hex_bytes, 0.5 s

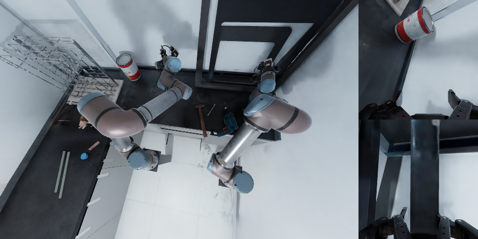R 625 740 682, 41 27 87, -91 7 41, 54. L -188 665 713, -39 56 74, -10 -82 57, 87. Camera 954, -9 94 32, 100 9 0

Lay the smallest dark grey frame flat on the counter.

7ED84A7F88057FE805DA580080080080080080000A
